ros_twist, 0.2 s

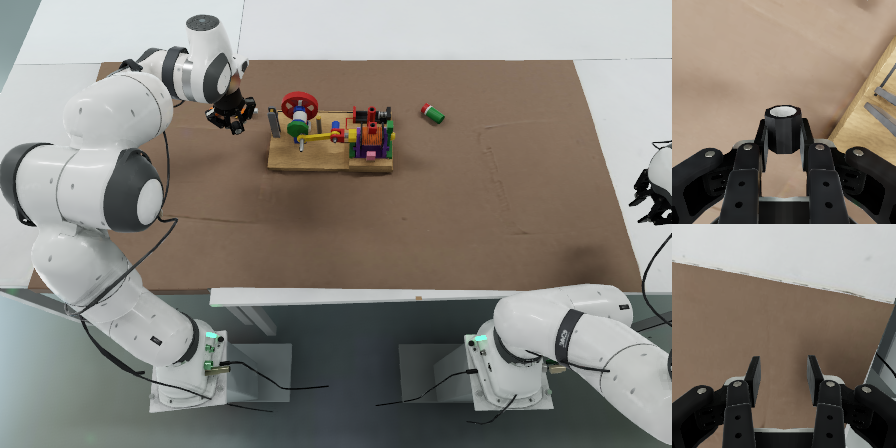R 268 -707 143, 0 -1 -100, -99 -17 0, 42. L 559 302 102, -2 2 -100, 38 -92 -3, 26. Camera -179 1 1049, 42 2 -91, 0 -100 -2

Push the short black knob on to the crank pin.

right_twist: {linear: {x: 0.000, y: 0.000, z: 0.000}, angular: {x: 0.00, y: 0.00, z: 0.00}}
right_gripper: {position: 0.042}
left_twist: {linear: {x: -0.072, y: -0.111, z: 0.011}, angular: {x: 0.01, y: 0.02, z: -0.35}}
left_gripper: {position: 0.000}
